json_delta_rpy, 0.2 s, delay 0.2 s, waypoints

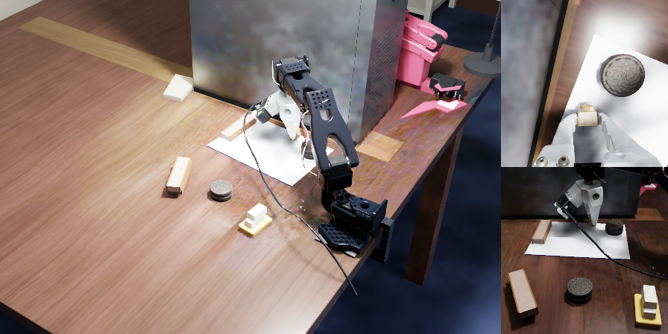R 206 -178 27, -11 -7 -99, -32 95 -3, 21. Camera -382 822 833, 45 -65 -62, -82 -57 0

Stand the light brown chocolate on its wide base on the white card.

{"arm": {"position": {"x": 3.6, "y": 2.2, "z": 9.9}, "rotation": {"roll": -1.6, "pitch": -2.0, "yaw": -6.9}, "grip": 0.13}}
